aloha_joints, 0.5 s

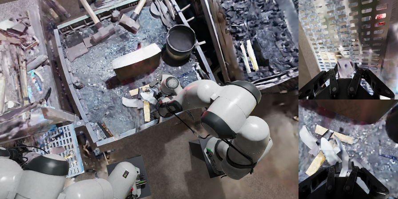R joints 28 31 2 -139 8 175 -5, 438 -58 83, 8 7 -99, 44 -90 -3, 51. L joints 41 19 20 -118 0 122 -28, 237 776 260, -20 -12 -97, 98 -2 -20, 63. Camera 198 92 1304, 18 -5 -98, -25 -97 0
[0.720, 0.324, 0.358, -2.051, -0.001, 2.135, -0.495, 0.70, 0.483, 0.537, 0.037, -2.418, 0.141, 3.054, -0.089, 0.57]

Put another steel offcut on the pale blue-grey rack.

[0.730, 0.349, 0.349, -2.025, -0.033, 2.130, -0.468, 0.25, 0.488, 0.539, 0.035, -2.421, 0.156, 3.059, -0.094, 0.57]
